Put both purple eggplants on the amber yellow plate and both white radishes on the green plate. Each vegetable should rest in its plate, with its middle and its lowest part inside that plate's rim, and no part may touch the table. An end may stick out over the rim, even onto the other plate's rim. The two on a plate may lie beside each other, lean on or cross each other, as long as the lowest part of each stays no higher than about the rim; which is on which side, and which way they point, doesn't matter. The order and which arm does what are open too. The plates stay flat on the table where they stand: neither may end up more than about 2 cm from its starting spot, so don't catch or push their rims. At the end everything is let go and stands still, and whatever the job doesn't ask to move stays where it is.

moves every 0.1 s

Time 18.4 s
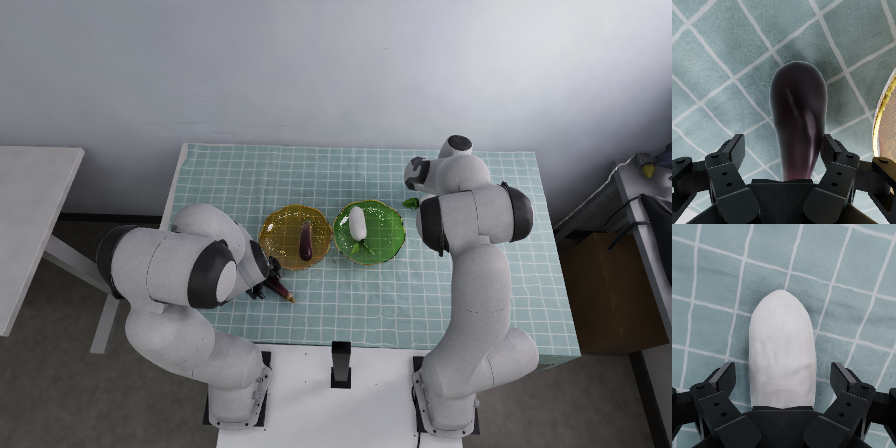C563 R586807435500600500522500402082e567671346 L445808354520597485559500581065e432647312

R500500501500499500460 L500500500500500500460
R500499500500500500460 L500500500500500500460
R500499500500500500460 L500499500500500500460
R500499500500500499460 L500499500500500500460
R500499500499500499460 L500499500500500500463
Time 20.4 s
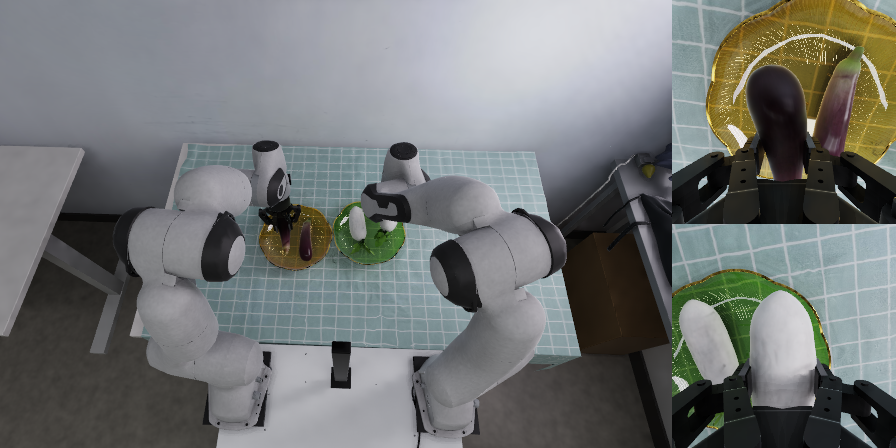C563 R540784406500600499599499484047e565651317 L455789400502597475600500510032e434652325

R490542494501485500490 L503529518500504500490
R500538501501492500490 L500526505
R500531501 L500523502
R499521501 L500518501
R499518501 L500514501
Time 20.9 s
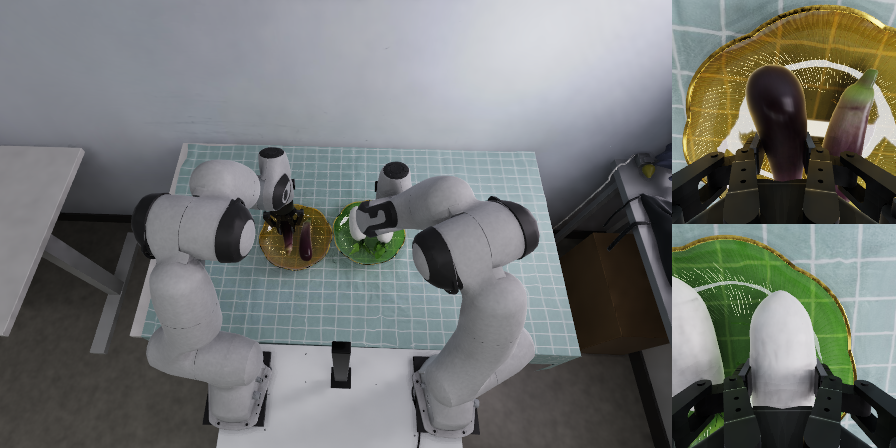C563 R539801406501600500600499494047e560656326 L456801402502597475600500508032e436658335

R499514501 L500511501
R499511501e502505509 L501510502
R500505501e504502505 L501506502
R501501501 L501502502
hold
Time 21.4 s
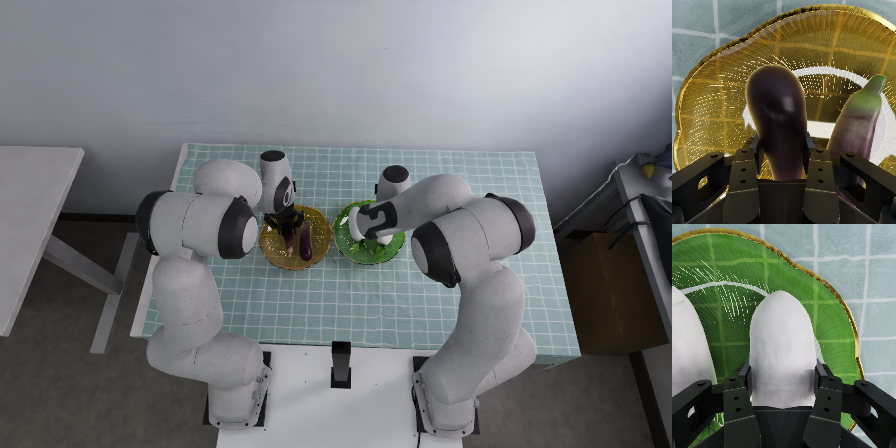C563 R539804406501600500600499494047e560658329 L456804403502597475600500508032e436659337

hold
hold
hold
hold
R500500500500500500533 L500500500500500500521
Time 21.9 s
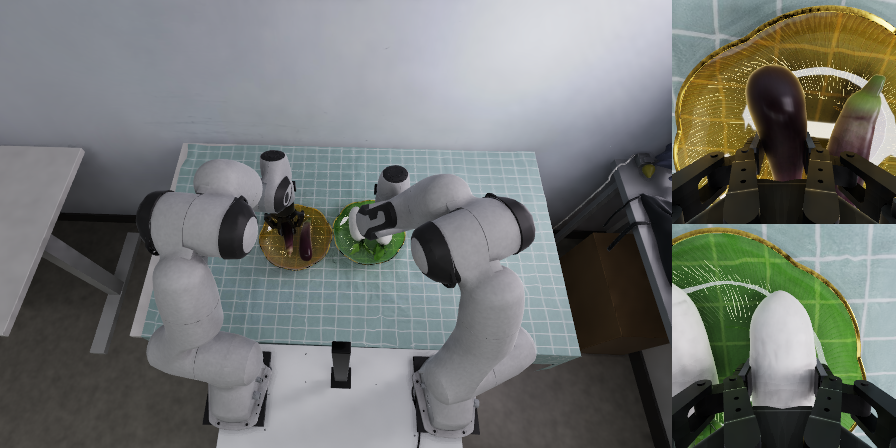C563 R539804406500600500600499494047e560658329 L456804403502597476600500508032e436659337

R500499500500500500533 L500499500500500500521
R500499500500500500533 L500499500500500500521
R500499500500500500525 L500499499500500500514
R501488499500500500516 L500488499500500500506
R500477500500500500507 L500477500
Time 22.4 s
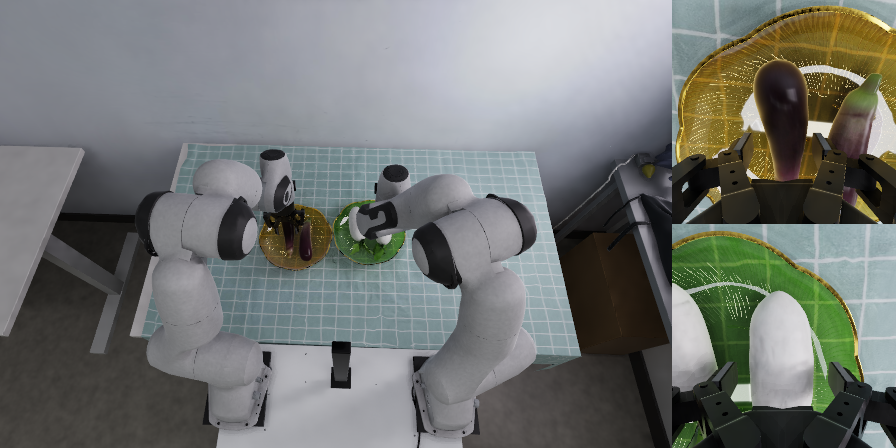C563 R539801406500600500600500494080e561657327 L456801403502597476600500508053e436658335

R502458499 L497457499
R504449498 L495448498
R518445496 L482446496
R529447494 L471448496
R538458493 L460458495
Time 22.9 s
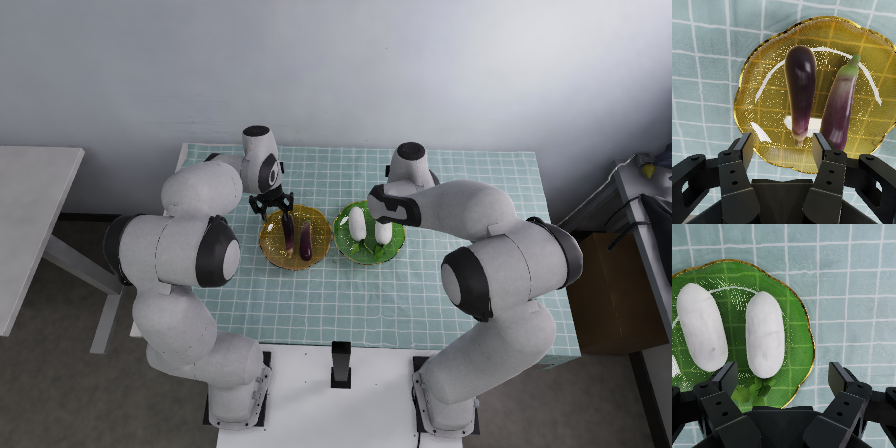C563 R547775405500600500600500494080e570647310 L447775402502597476600500508053e431649319

R539465493 L460464496
R529477495 L470477496
R521484496 L478485497
R508494498 L490494499
R503499499 L496499500
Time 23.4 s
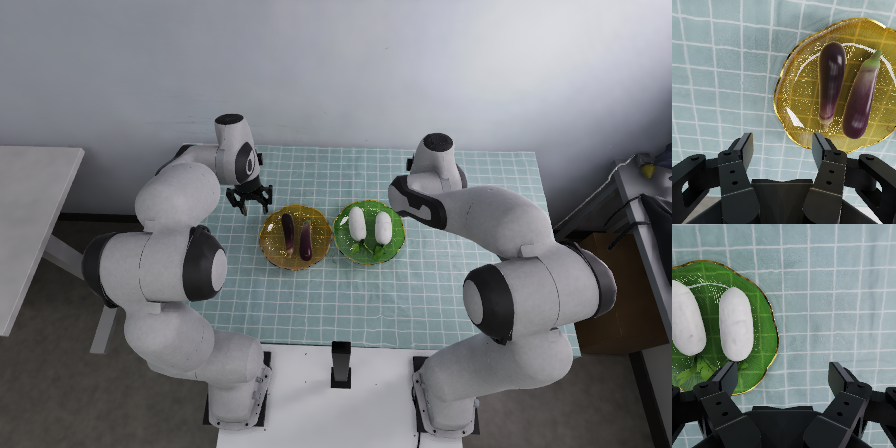C563 R559766402500600500600500494080e576645300 L436765401502597476600500508053e428646312

hold
hold
hold
hold
hold
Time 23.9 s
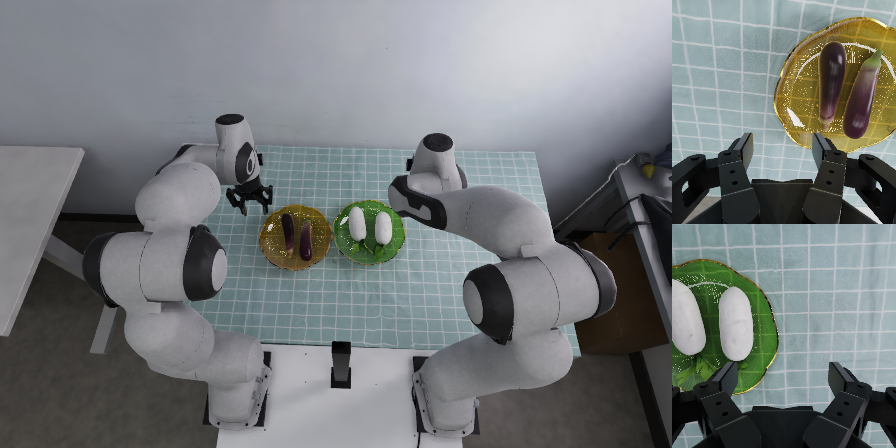C563 R559766402501600500600499494080e576645300 L436766401502597475600500508053e428646312

hold
hold
hold
hold
hold
